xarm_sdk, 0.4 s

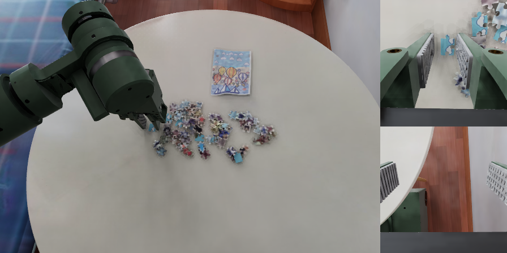R 321 -433 131, 32 1 -95, -2 -100 -2, 85. L 544 109 19, 12 0 -99, 0 -100 0, 24. Camera 279 -48 604, 41 10 -91, 12 -99 -6
right.set_servo_cartesian([321.5, -432.7, 130.9, -178.8, -18.4, -1.5])
right.set_gripper_position(850)
left.set_servo_cartesian([544.1, 108.9, 19.2, -180.0, -6.8, 0.1])
left.set_gripper_position(235)

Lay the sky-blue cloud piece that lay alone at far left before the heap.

left.set_servo_cartesian([544.0, 105.3, 19.6, -180.0, -6.9, 0.0])
left.set_gripper_position(239)
